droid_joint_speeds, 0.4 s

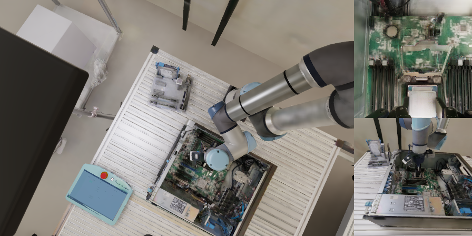R joints 56 -100 147 -135 -85 58, 324 -44 49, 1 7 -100, 100 -6 1, 41. Camera 290 -248 1028, -7 -2 -100, -42 91 1

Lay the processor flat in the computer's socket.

[0.00, 0.04, 0.01, -0.05, 0.00, 0.00, 0.99]
